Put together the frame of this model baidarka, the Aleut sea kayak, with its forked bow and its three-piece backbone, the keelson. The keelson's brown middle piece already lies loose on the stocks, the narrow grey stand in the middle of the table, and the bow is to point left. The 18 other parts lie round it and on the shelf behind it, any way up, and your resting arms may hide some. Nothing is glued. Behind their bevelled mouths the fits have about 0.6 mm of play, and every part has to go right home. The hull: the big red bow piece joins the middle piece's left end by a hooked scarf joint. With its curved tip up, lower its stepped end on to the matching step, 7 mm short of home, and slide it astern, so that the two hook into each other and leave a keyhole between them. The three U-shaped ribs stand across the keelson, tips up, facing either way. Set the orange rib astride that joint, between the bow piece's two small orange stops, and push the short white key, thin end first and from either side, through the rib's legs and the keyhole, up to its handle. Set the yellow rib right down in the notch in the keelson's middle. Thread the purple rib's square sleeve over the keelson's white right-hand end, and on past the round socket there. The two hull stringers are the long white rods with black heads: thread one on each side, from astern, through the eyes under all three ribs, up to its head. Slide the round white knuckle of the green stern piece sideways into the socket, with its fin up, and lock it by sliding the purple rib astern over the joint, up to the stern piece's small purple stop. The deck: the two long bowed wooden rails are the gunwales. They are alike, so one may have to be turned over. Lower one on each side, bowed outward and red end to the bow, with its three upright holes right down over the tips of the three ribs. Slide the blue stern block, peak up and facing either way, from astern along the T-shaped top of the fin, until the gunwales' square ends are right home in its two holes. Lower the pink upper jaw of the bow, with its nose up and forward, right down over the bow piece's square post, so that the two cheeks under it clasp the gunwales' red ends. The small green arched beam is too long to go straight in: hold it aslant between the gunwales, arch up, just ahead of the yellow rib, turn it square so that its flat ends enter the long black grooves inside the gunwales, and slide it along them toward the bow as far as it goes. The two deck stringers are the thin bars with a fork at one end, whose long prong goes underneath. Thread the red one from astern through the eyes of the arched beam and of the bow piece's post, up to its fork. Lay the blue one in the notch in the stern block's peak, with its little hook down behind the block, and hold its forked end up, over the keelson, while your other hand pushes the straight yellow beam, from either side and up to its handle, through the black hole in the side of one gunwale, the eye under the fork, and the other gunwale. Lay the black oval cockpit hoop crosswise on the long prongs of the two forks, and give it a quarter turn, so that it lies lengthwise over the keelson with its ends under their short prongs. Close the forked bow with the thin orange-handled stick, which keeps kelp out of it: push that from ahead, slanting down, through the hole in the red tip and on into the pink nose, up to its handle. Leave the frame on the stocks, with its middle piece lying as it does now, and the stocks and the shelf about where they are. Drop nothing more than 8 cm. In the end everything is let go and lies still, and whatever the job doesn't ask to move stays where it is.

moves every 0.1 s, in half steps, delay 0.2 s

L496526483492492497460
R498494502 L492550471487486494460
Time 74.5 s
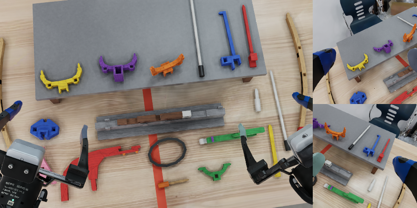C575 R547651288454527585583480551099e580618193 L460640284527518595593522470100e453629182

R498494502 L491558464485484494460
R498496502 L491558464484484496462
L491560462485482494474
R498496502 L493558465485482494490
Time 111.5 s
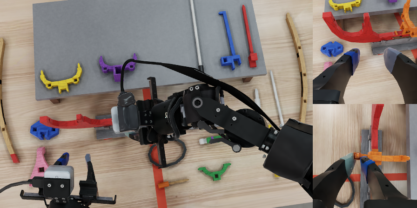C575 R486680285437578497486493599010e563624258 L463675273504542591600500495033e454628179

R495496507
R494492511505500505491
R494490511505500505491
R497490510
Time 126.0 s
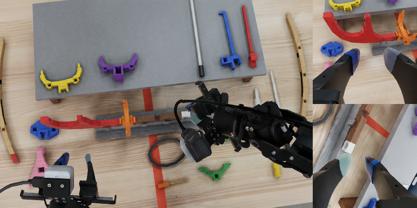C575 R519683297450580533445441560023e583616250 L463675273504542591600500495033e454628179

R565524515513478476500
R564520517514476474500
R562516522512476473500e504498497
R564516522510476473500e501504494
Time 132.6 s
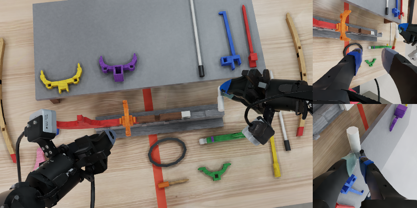C575 R532676307423558526445419519007e585616248 L480658279551559562569428512027e451635194

R447464487493506539494 L520472515482500467500
R449464487491506539494 L520472515482500469500e533520543
R449462487491506539494 L520474515480500469500e539518543
R449462487493506541494 L524470515482500465500
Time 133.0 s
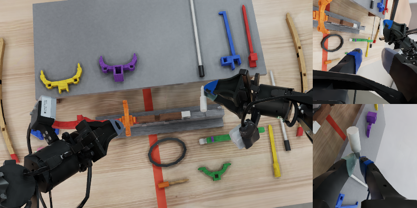C575 R522671304412538529470409527007e583620245 L485653281565555553551417522027e452638202

R449462487493506541494 L522472515482500467500
R449464487491506539494 L528482518483500474500
R453464490491506539494 L532492520487500478500
R457466490493506535494 L523496511494502487500e524506519
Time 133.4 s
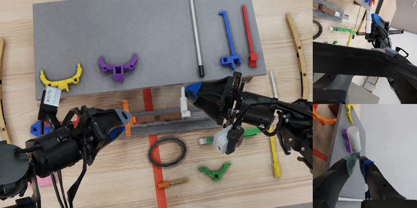C575 R512664302406514531498406534007e579624243 L489648284575546547533412534027e457640209

R463472493494506529494 L510498503e517504510
R471476494495504526494 L502498502
R482484498498502516494
R488488498498502512494
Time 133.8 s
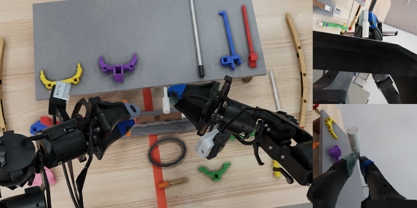C575 R504659300407494535520410539007e575629241 L493647285579542544526411538027e461641212

R490486499498502514494
R486484498498502514494
R488488498498502512494
R488486500498502512494
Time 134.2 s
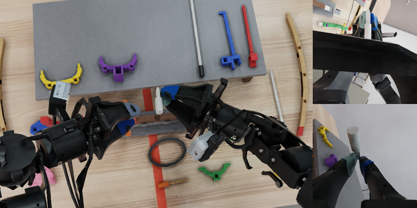C575 R501657299408487537529413540007e572631240 L493647286579542544526411538027e461641212

R488486498498502512494
R488486498499502510494
R494490499499500506494
R498492502
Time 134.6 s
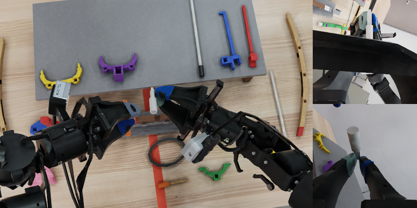C575 R499655298410481538535416541007e570632240 L493647286579542544526411538027e461641212

R501494504
R499494504
R499492504
R499492504
R502494502
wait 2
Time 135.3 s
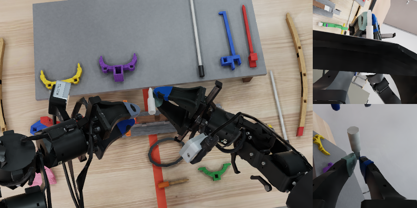C575 R498655298410480539537417542007e569633239 L493647286579542544526411538027e461641212

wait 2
L511506506498498500500
L519510509496498497500
L523512509
L517512506
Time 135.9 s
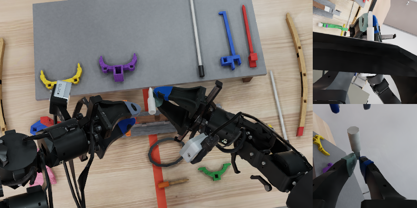C575 R498655298410480539537417542007e569633239 L494648286579542545525411538027e462641213

L515508506
L513506506
L513506508
L513508508
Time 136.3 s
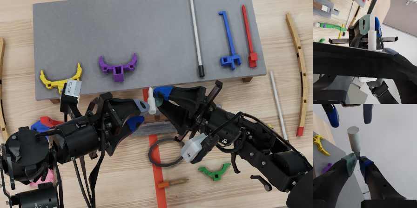C575 R498655298410480539537417542007e569633239 L497649288579542544524411540027e464641213

L515508506
L510504503498500500473
L504502501500500500473
L500500500500498500486
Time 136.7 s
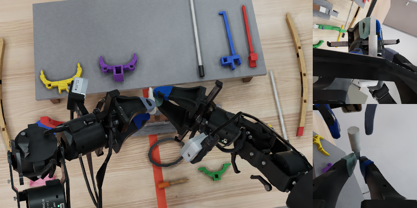C575 R498655298410480539537417542007e569633239 L499651289579542544524411540020e465642214

L500502500500498500490
L500502500500500500490
L500502500498500500490
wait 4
R498500500500500500514
R500500500500500500514
R500502500500500500511
